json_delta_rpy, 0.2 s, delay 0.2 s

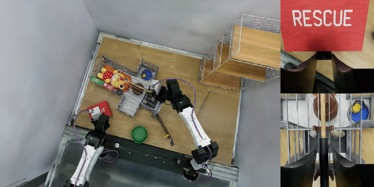R 375 38 156, 15 70 -70, 97 -23 -2, 34. L 133 336 52, 45 33 -83, 59 -81 0, 30. Camera 172 93 1117, 19 4 -98, 23 -97 0

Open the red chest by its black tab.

{"right": {"position": {"x": -0.4, "y": 1.1, "z": 0.0}, "grip": 0.42}, "left": {"position": {"x": -0.2, "y": 0.0, "z": 2.1}, "rotation": {"roll": -0.1, "pitch": 0.2, "yaw": -0.3}, "grip": 0.34}}
